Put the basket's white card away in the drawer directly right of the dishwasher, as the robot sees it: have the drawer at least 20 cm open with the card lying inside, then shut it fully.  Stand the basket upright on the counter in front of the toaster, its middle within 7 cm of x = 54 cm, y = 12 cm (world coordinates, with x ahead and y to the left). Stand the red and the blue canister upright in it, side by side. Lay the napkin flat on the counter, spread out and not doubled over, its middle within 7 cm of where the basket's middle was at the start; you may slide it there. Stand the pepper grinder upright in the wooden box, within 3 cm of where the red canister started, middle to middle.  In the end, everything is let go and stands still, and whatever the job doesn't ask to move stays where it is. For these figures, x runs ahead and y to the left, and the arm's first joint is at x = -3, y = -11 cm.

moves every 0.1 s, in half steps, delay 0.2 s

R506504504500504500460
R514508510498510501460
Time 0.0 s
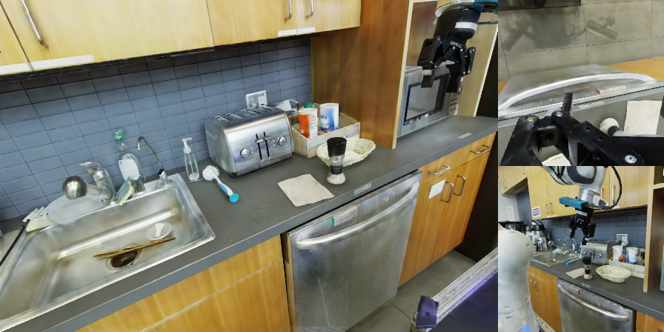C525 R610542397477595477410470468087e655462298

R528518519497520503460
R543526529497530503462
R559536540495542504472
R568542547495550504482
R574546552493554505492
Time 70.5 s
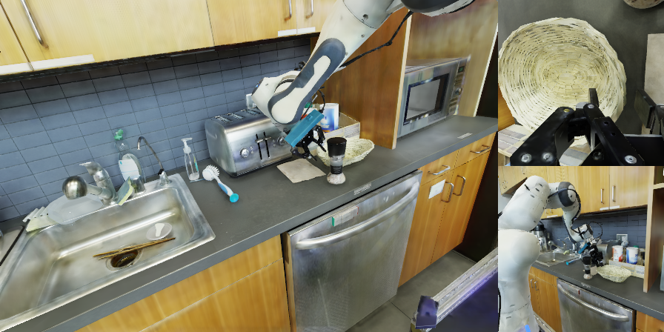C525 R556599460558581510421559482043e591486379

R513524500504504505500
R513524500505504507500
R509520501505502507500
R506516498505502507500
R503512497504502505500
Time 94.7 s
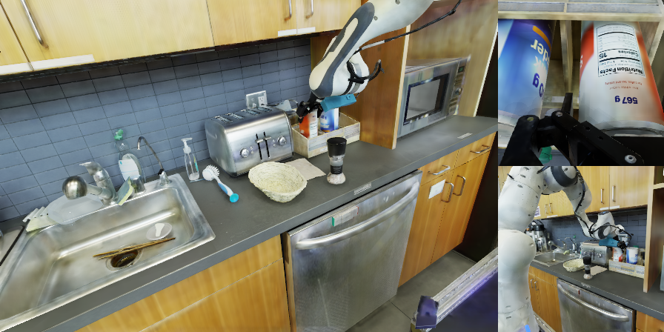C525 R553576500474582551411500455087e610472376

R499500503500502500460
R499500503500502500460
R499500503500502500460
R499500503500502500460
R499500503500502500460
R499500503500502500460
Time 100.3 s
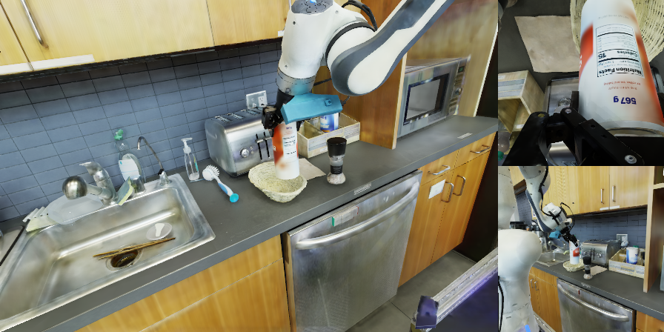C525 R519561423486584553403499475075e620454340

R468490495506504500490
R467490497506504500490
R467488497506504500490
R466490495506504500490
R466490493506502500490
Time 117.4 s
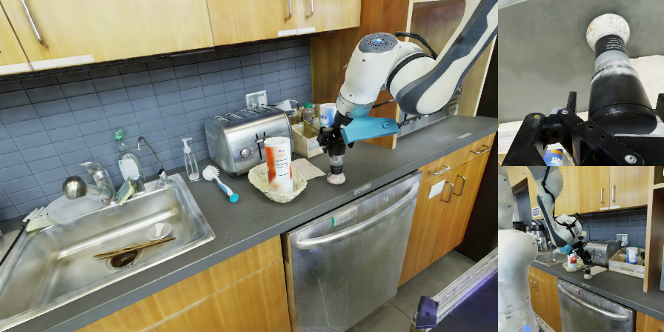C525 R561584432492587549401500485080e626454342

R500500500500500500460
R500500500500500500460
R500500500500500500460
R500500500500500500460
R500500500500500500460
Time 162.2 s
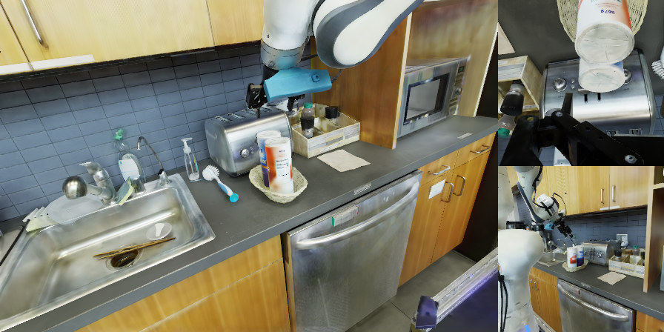C525 R513545418487582556402500478087e623454336

hold
hold
hold
hold
hold
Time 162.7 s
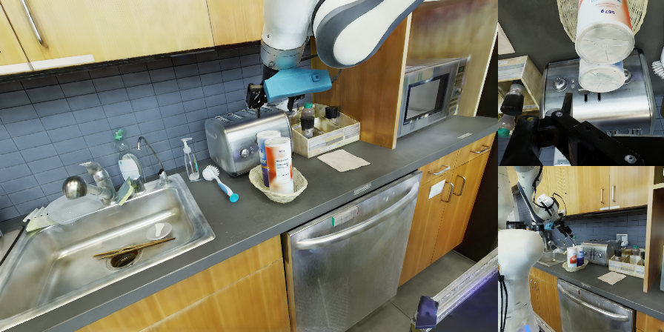C525 R513545418487582556402500478087e623454336

hold
hold
hold
hold
hold
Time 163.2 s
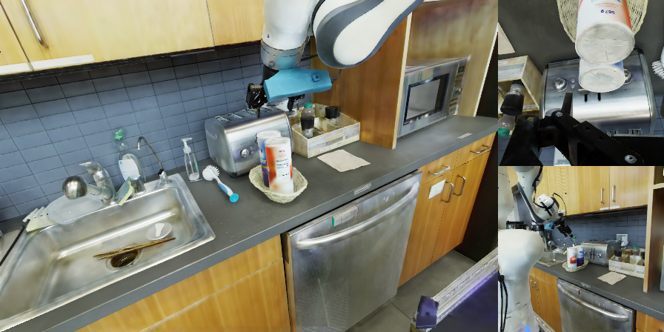C525 R513545418487582556402500478087e623454336

done
